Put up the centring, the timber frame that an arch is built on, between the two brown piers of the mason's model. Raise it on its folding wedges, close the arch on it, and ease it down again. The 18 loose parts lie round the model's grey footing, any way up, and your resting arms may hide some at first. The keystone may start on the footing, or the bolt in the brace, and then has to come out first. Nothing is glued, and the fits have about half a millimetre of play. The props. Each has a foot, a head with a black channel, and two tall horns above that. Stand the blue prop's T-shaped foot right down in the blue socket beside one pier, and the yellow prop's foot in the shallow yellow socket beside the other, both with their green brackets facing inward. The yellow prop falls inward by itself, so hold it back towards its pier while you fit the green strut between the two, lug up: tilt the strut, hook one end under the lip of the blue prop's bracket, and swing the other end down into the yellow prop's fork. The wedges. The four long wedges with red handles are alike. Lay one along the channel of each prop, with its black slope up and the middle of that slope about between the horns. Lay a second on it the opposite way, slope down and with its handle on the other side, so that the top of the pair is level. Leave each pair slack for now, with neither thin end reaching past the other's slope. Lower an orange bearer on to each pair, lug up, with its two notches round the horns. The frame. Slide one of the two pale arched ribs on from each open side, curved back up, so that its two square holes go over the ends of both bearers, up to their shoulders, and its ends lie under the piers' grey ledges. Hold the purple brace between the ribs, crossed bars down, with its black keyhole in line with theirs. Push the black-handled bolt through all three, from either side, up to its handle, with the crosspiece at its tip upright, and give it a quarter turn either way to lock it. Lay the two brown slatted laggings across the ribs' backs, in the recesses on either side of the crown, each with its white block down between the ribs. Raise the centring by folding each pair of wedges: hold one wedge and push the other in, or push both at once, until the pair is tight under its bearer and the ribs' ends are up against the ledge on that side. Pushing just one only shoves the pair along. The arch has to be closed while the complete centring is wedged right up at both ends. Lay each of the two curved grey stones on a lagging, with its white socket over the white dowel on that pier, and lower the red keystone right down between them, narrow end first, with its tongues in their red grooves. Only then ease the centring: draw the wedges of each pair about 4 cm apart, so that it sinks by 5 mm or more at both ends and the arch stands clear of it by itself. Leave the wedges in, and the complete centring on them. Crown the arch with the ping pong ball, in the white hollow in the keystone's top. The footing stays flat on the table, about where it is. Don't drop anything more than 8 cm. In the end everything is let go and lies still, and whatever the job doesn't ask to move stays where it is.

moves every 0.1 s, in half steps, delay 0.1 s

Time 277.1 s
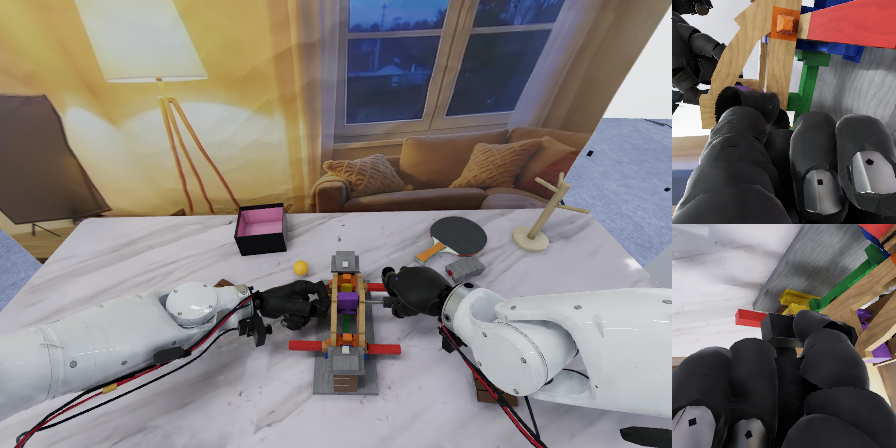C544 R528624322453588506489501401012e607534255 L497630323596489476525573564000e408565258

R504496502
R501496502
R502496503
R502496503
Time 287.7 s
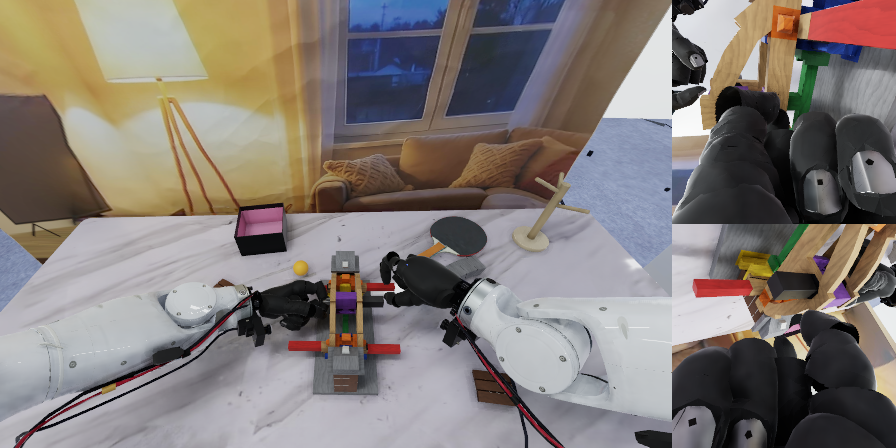C544 R525614322427568506492500400019e611537250 L497630323596489476525573564000e408565258

R523524498500498532505
R523528498500498532505
R519530496500498532500
R518534497501498529500
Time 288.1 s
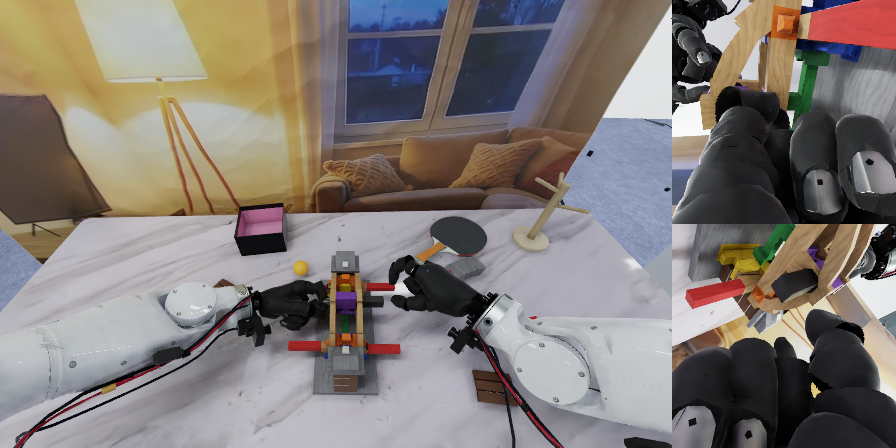C544 R529616322412546505495500400024e610545250 L497630323596489476525573564000e408565258

R515534497499498523500
R512530496498498518500
R508520497500498510500
R499518498501500504500
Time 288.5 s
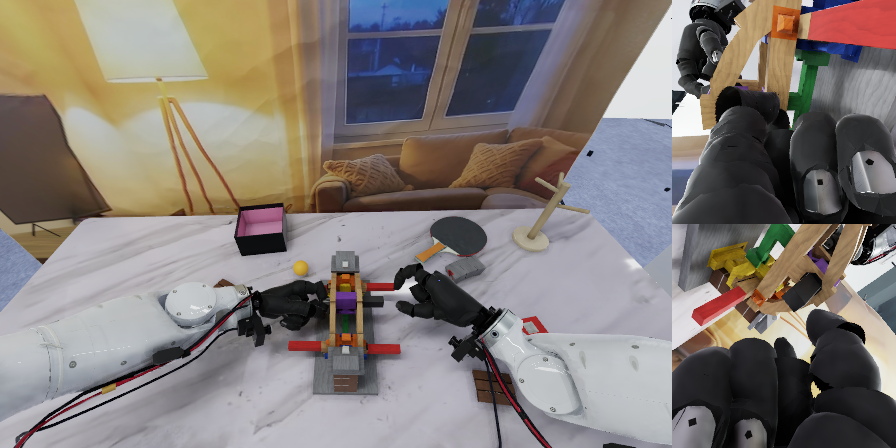C544 R531620322405531503496500400025e606553252 L497630323596489476525573564000e408565258

R493514500499500506500
R489516498499498506500
R492514499499500506500
R496510498e497516495
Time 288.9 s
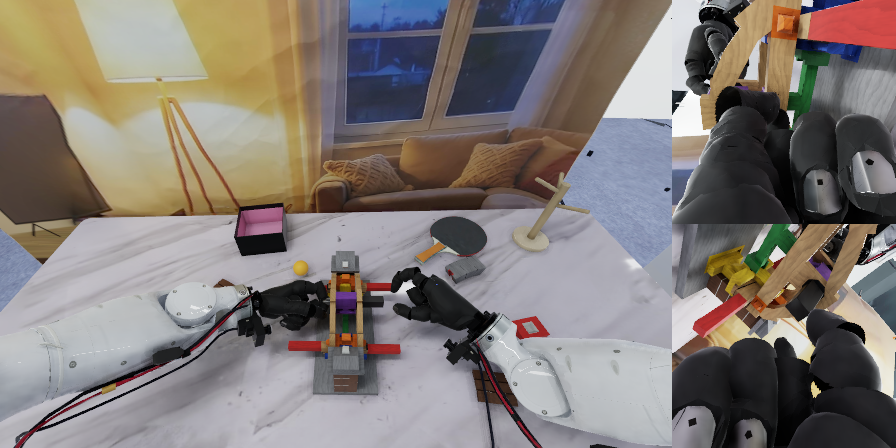C544 R530622322404526503497500400025e604556253 L497630323596489476525573564000e408565258

R499508498
R503504500
R502504499
R502504499
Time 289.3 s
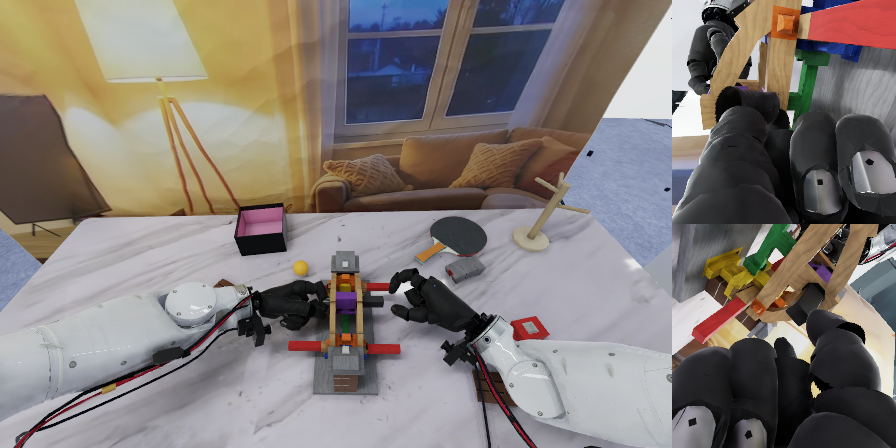C544 R529623322403525503497500400025e603558252 L497630323596489476525573564000e408565258

R502504499
R502504499
R502504499
R502504499
R502504499
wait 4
R488504501491498501500
R480508502484498502500
R476502500487498502500
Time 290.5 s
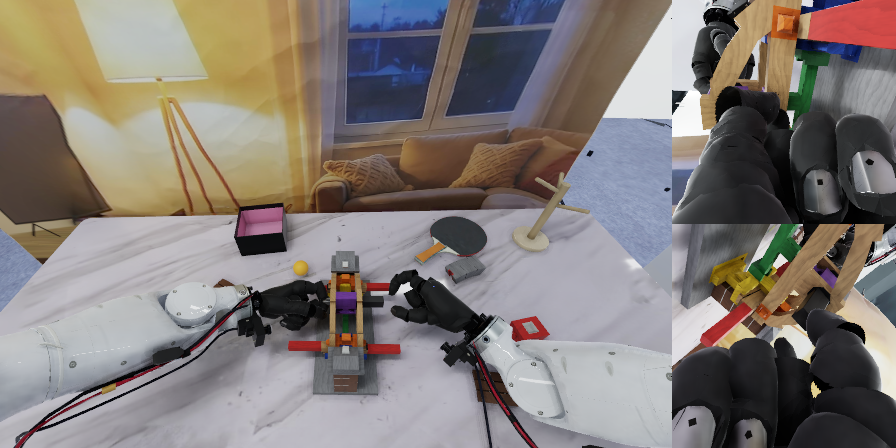C544 R529625322403526502497495400025e603558252 L497630323596489476525573564000e408565258

R478500501494498502500
R480500499
R482502498498498501500
R490500500
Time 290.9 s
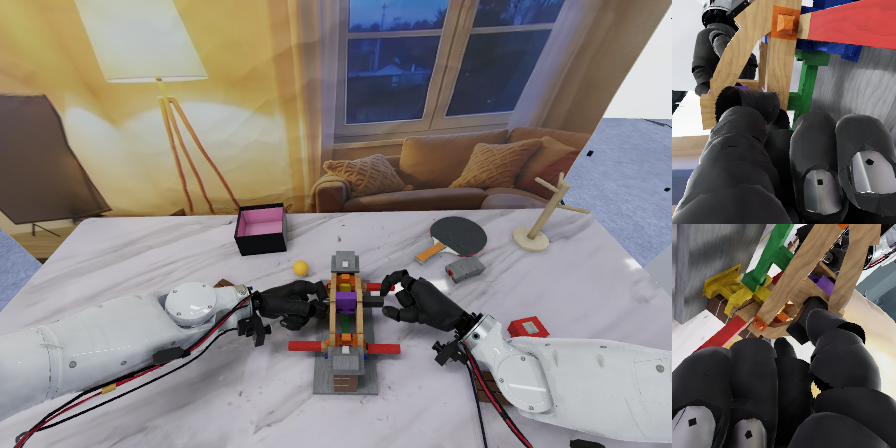C544 R525625322403525500498490401025e602557254 L497630323596489476525573564000e408565258

R488500501
R486502500
R487500499
R494500502500500500489
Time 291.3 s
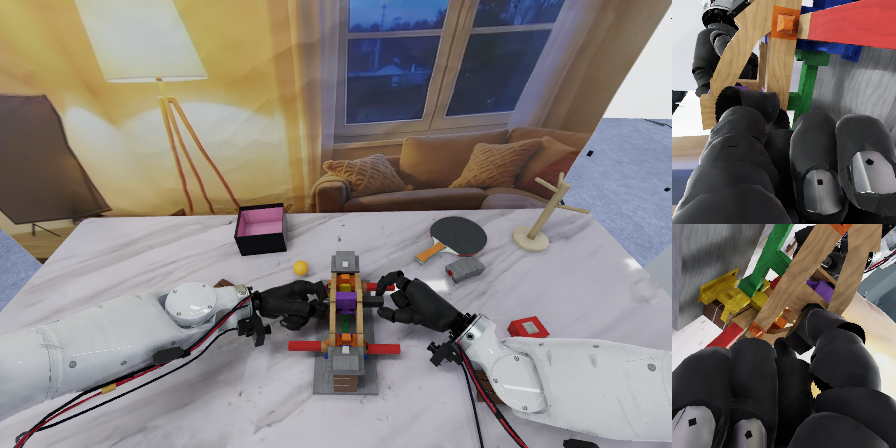C544 R523626322403525499498490401025e601558254 L497630323596489476525573564000e408565258

R497498502500500500489
R498498501
R498496501
R498496501
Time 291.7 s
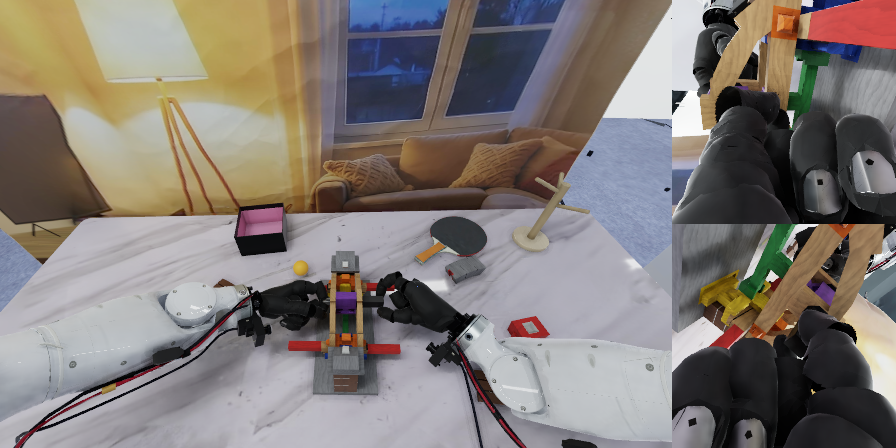C544 R523626322403525499498489401017e601558254 L497630323596489476525573564000e408565258

R498496501
R497496500501500502494
R497496500501500502494
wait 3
R497498500498500501491
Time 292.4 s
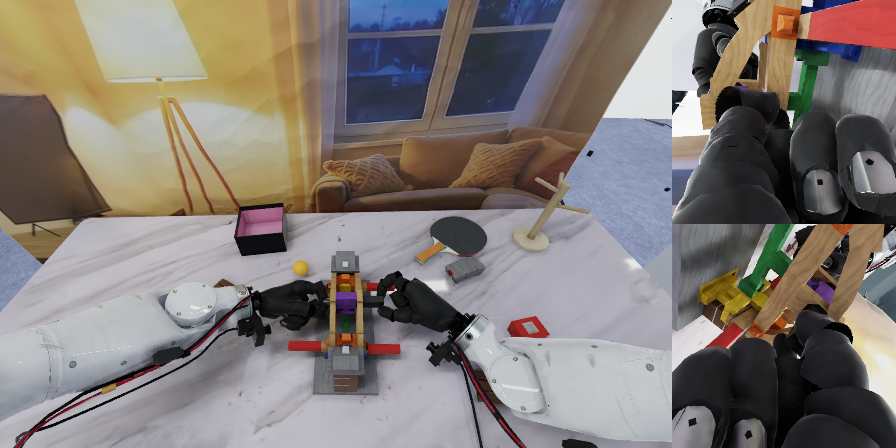C544 R523626322403525500498490401013e601558254 L497630323596489476525573564000e408565258

R497498500498500501491
R498498501500500500492
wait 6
R497500500
R496500501
hold
hold
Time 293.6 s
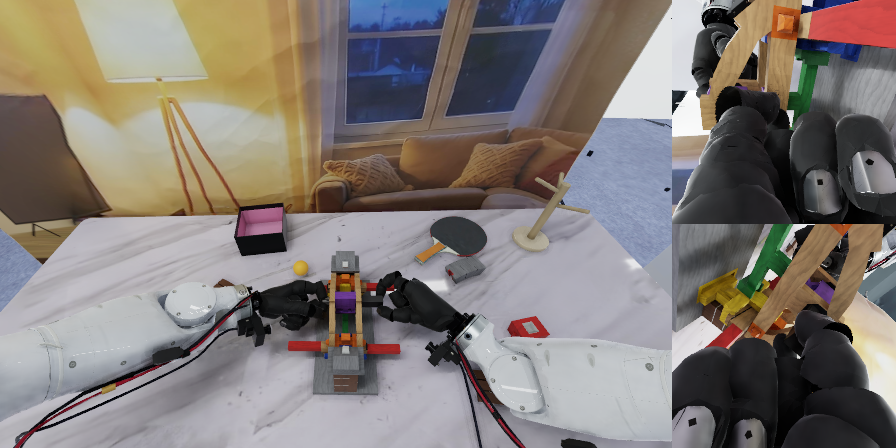C544 R522626322403525500498489401013e601557255 L496630323596489476524573564000e408565258

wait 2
R499500498484500502492
R499500498468500500492
R499498496466498500492
R499498496466498500492
R499500496464498501492
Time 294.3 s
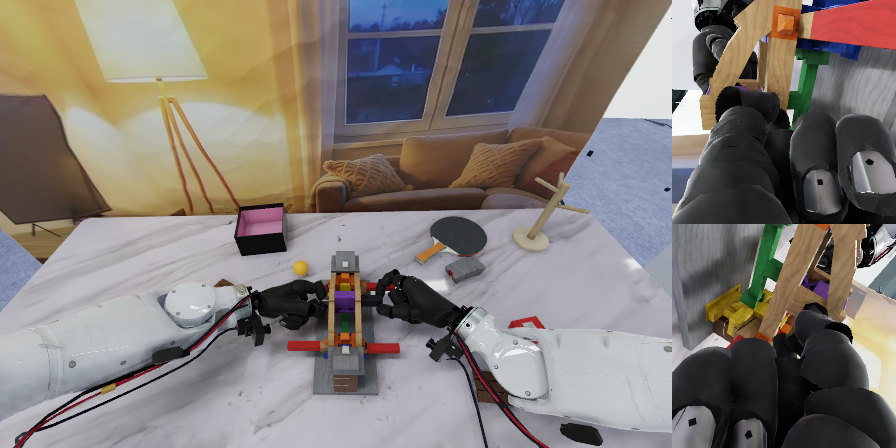C544 R522626323403523495497468405013e603553255 L496630323597489476524573564000e408565258

R499500496464498501492
R499498496466498500492
R499498496466498500492
R499498496464498501492
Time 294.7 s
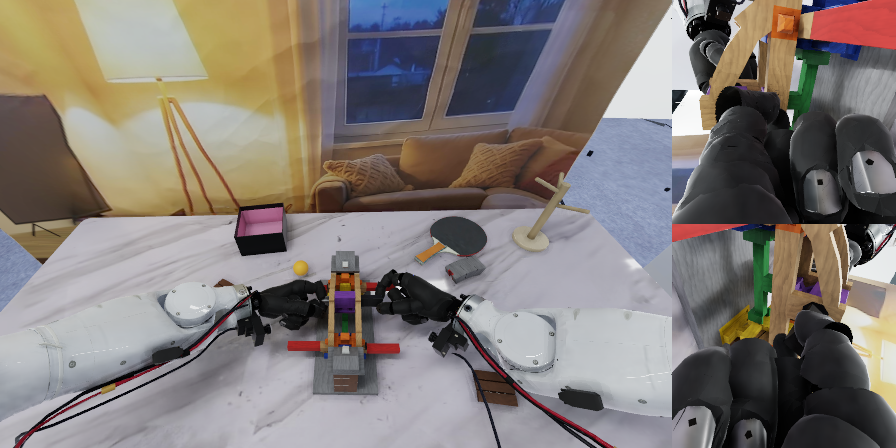C544 R522626322403519488498441419013e605547255 L496630323596489476524573564000e408565258

R498498497464498501492
R499498498466498500492
R499498498466498500492e503494498
R499498498464498501492e500498500
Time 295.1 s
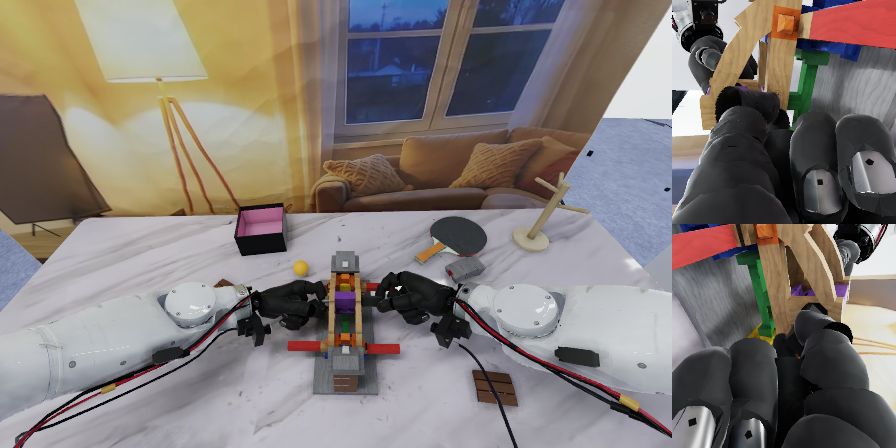C544 R522626322403516483499424436013e605544256 L496630323596489476524573564000e408565258

R499500498465500503492
R499500498465500503492
R497498500464498501492
R498498501466498500492
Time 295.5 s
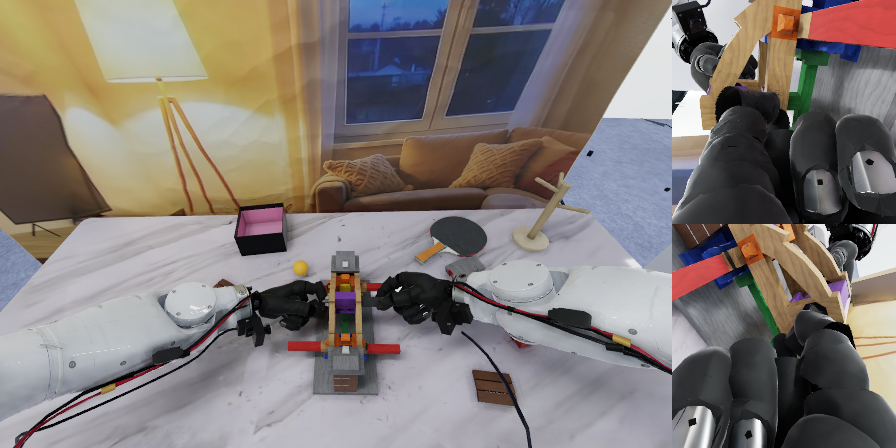C544 R522626322402509480500409459013e604543257 L496630323596489476524573564000e408565258

R498498501466498500492
R498498501464500501492
R498498501465500503492
R498498501465500503492
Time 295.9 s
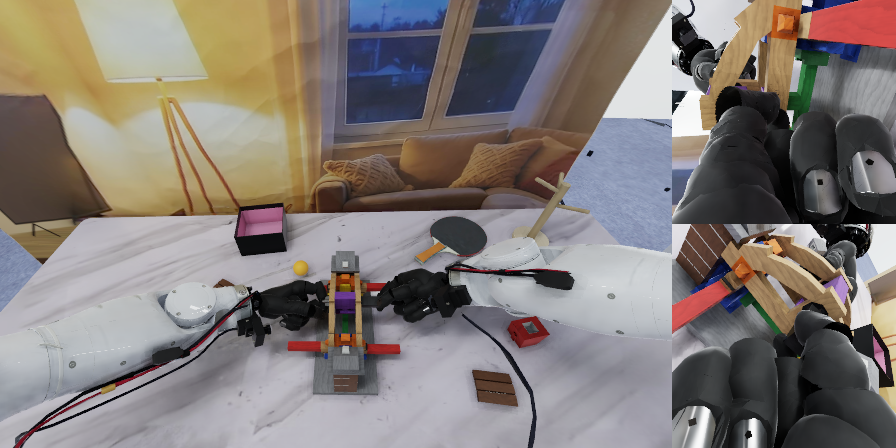C544 R522626322402502478500401488013e600543261 L497630323596489476524573564000e408565258

R498500501464500501492
R498500501481498501492
hold
hold
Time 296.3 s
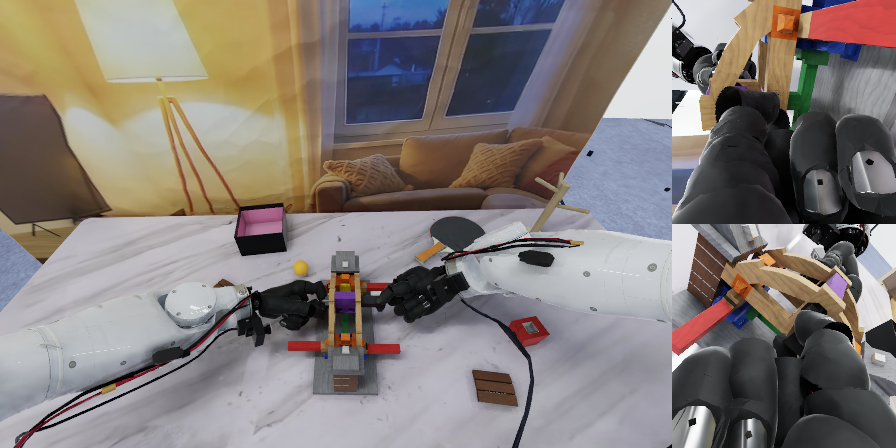C544 R522625322403499478501400503013e596543263 L497630323596489476524573564000e408565258

hold
hold
R499500498498500501514
hold
hold
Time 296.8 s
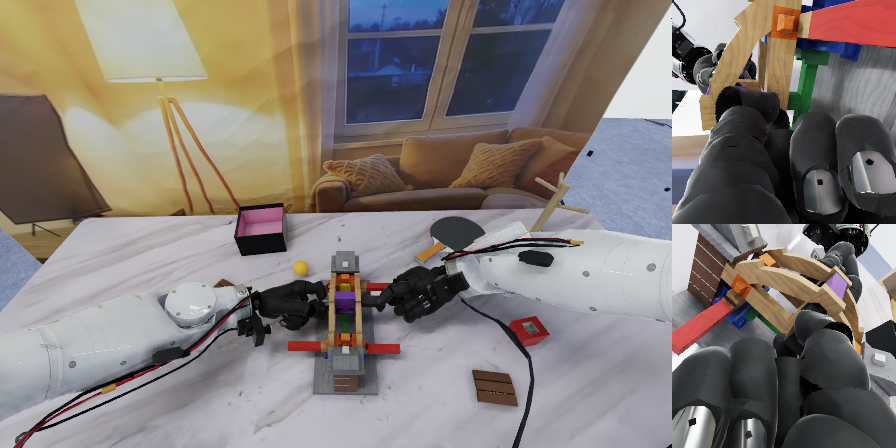C544 R522625322403498477501400503016e596543263 L497630323596489476524573564000e408565258

R503502500500502500492
R504502499500502500491
R504502499
R504502499
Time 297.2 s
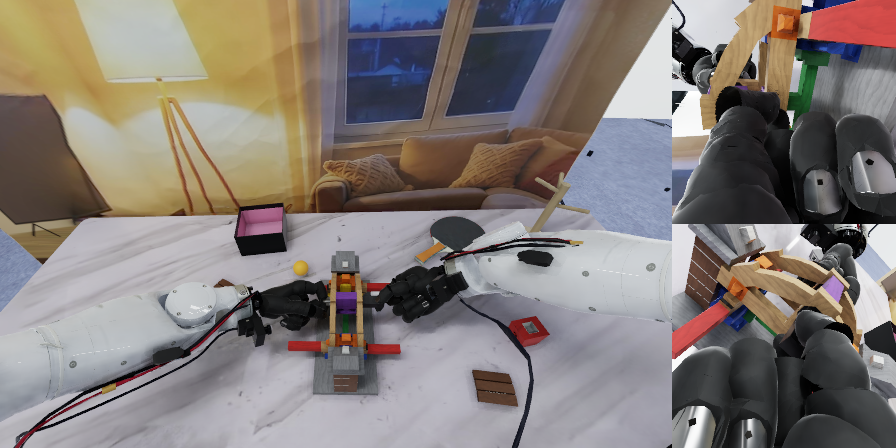C544 R522625322403498478502400503014e596543263 L497630323596489476525573564000e408565258

hold
hold
R503502500500500500511
R503502500500500500511
R503502500499500498505
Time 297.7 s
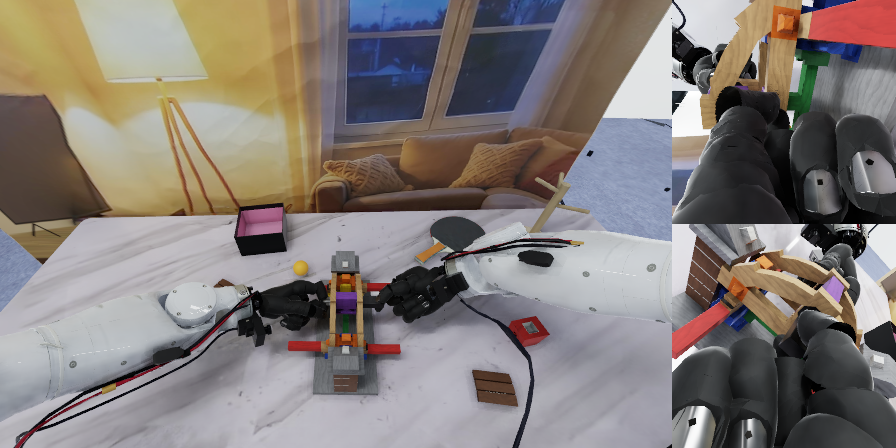C544 R522625322403497478502400503018e596544263 L497630323596489476525573564000e408565258

hold
hold
hold
R510502500 L488496501
R517502500 L478492501
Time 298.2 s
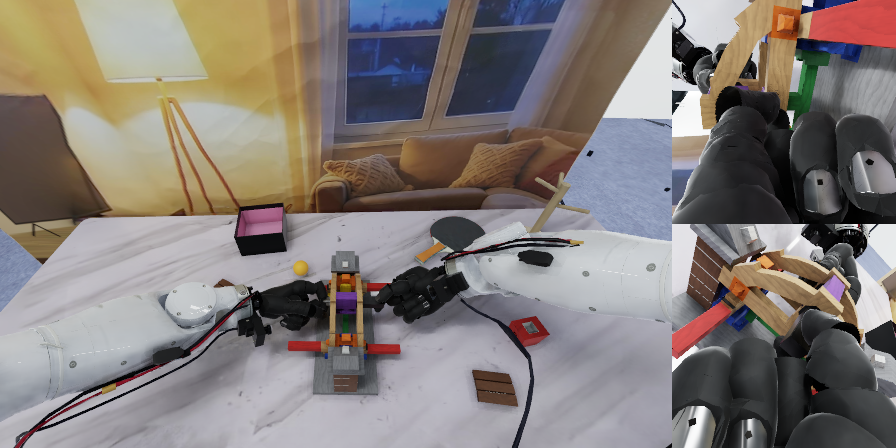C544 R522625321403498477501400504020e596543263 L496630322596489476525573564000e407565258

R524502503 L468488503
R524500503 L466488504
R521500502 L471488504
R514500500 L482492503
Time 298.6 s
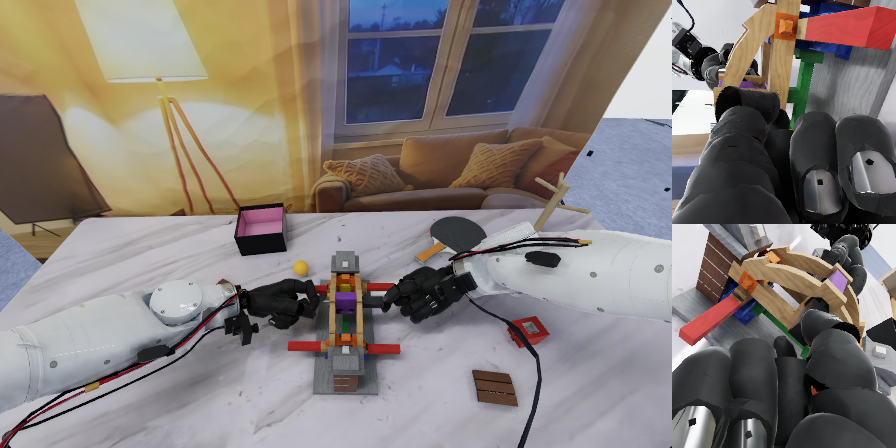C544 R526625322403498477501400504020e597543263 L491628323596489476524573564000e405563257

R516500501 L494496502
R517500500
R518500502
R517500500
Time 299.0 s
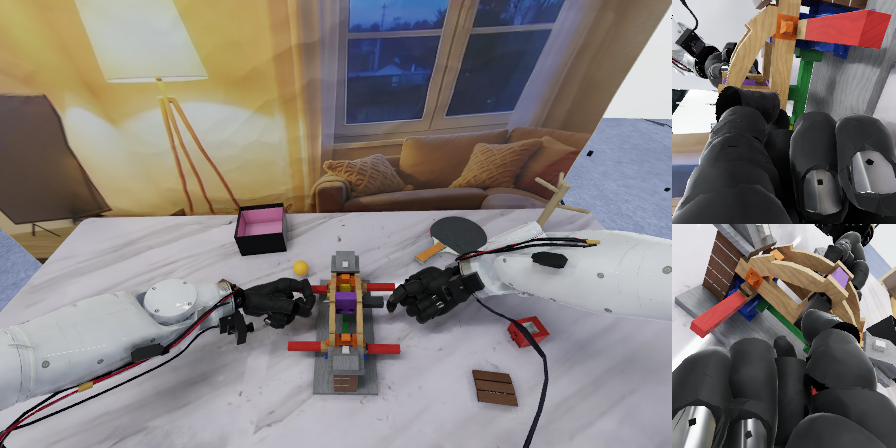C544 R529625321403498477501400504020e598543262 L489628323596489476524573564000e404563256

R516500501
R517502500
R511502502
R506502501
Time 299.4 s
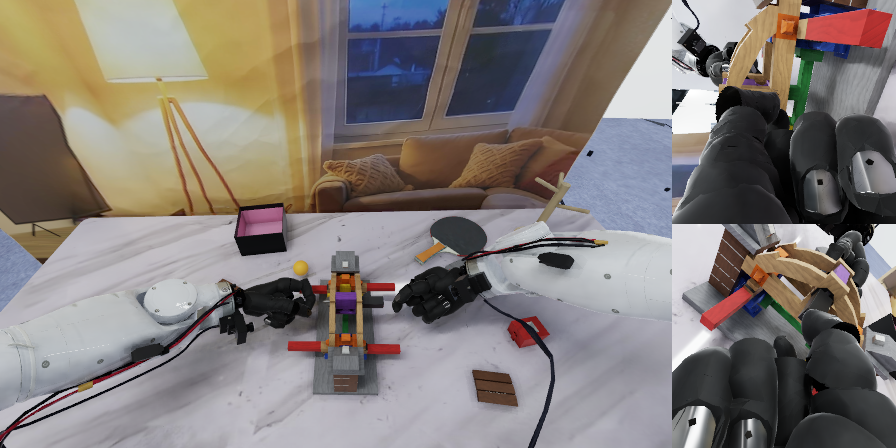C544 R532625322403498478501400504020e599543262 L489628323596489476525573564000e404563256

hold
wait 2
R502500506504500499511
R502500513509498499511
R502498513506498498505
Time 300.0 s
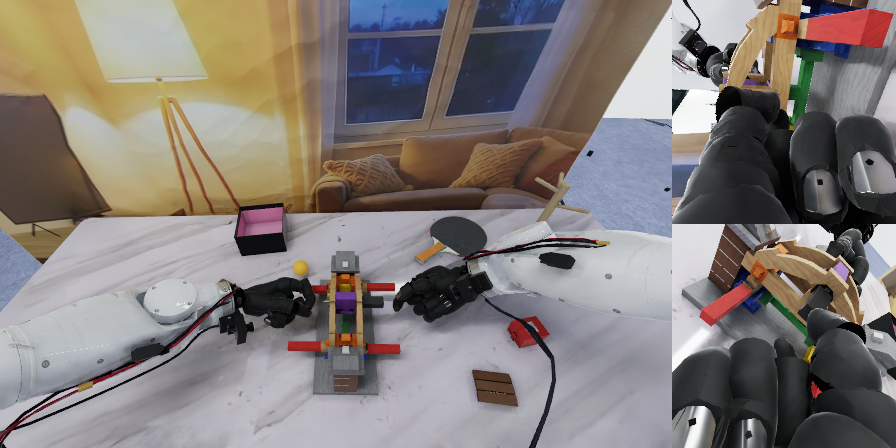C544 R532626322403499477501400502027e599543262 L489628323596489476525573564000e404563256

R493498507
R487498502503500500500
R484498502
R486498498
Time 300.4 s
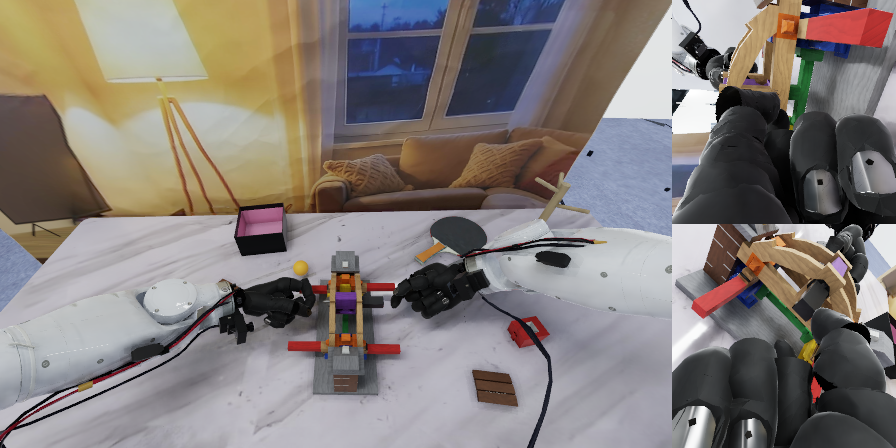C544 R531626324403500477500400499029e598543262 L489628323596489476525573564000e404563256

R493498497
R496498498
hold
hold
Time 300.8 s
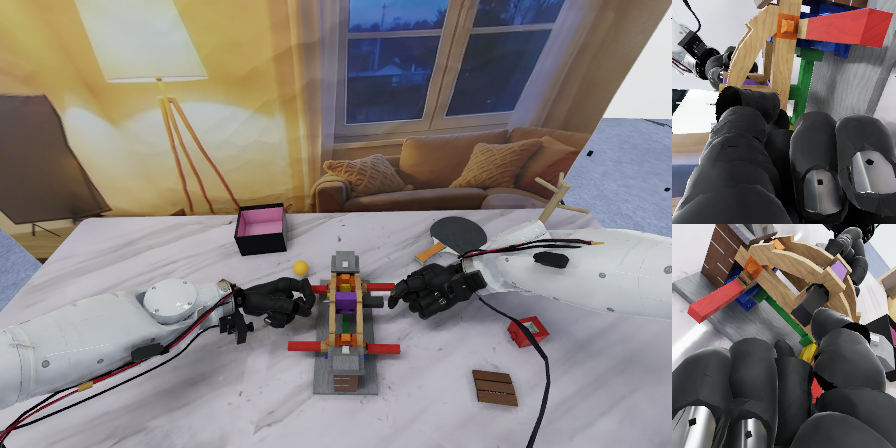C544 R530625323403500477500400499029e598543262 L489628323596489476525573564000e404563256

hold
R488500496501502502500
R478502493502504503500
R477502489
R481502491
R485500496
